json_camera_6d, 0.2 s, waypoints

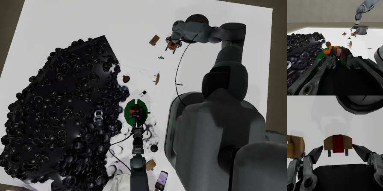R 251 -439 1202, 5 2 100, 91 42 -5, 94. L -39 142 952, -2 -93 36, 100 -2 1, 19. Camera 1187, 0 -12 -99
{"right": {"position": [0.251, -0.439, 1.202], "rotation": [0.421, -0.907, -0.005, 0.906, 0.421, -0.048], "gripper": 0.094}, "left": {"position": [-0.039, 0.142, 0.952], "rotation": [0.003, -0.363, -0.932, 1.000, -0.017, 0.010], "gripper": 0.019}}

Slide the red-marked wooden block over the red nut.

{"right": {"position": [0.251, -0.440, 1.213], "rotation": [0.424, -0.906, -0.005, 0.905, 0.424, -0.047], "gripper": 0.094}, "left": {"position": [-0.038, 0.142, 0.953], "rotation": [0.002, -0.364, -0.931, 1.000, -0.018, 0.009], "gripper": 0.018}}
